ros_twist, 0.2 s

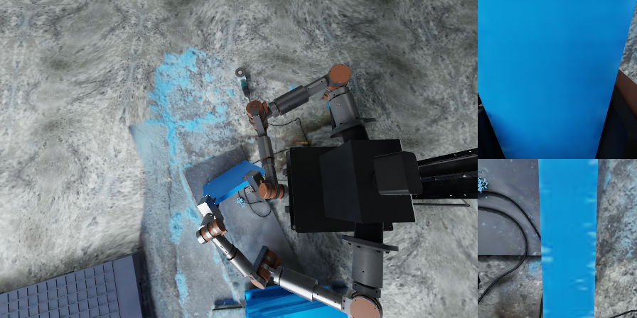R 387 -23 476, 40 -19 -90, 46 -81 37, 72. L 564 66 443, -6 -43 -90, 47 -81 36, 27. Camera 444 62 1497, -1 -21 -98, -100 3 0

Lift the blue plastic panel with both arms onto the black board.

right_twist: {linear: {x: 0.003, y: -0.051, z: 0.010}, angular: {x: 0.00, y: 0.00, z: 0.00}}
right_gripper: {position: 0.072}
left_twist: {linear: {x: 0.000, y: 0.000, z: 0.000}, angular: {x: 0.00, y: 0.00, z: 0.00}}
left_gripper: {position: 0.000}
